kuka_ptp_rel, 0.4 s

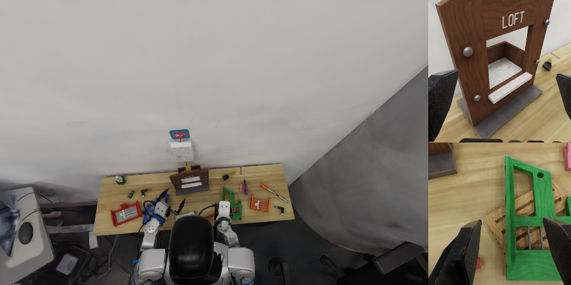R joints 8 -3 20 -26 18 44 -31, 219 -108 64, 70 -6 -71, -7 -100 2, 51. L joints 11 20 -1 -21 -11 0 -25, 256 108 176, 85 -50 -18, -52 -85 -5, 81. Camera 30 -40 1205, 43 -2 -90, -1 -100 2

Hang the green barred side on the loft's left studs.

R: PTP_REL {A1 -4.60, A2 1.37, A3 -1.44, A4 9.46, A5 -0.28, A6 -4.87, A7 1.51}
R: GRIP(22.2)
